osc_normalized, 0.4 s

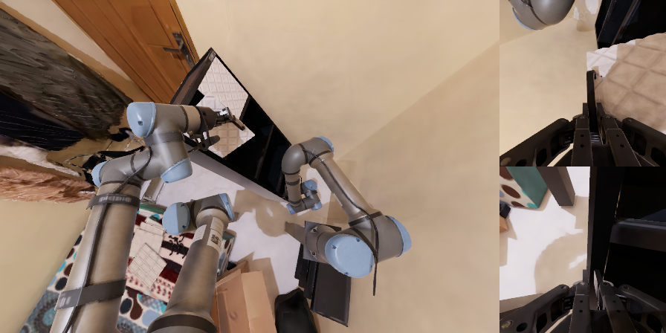R 246 -160 385, -23 48 -85, 97 13 -19, 11. L 404 159 1145, 59 -40 -70, -13 81 -57, 13. Camera 71 -20 1598, 31 15 -94, 18 -98 -10

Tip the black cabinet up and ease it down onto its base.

[-0.004, -0.031, -0.016, 0.000, 0.000, 0.000, 0.77, 0.008, -0.074, 0.008, 0.020, 0.014, 0.019, 1.00]
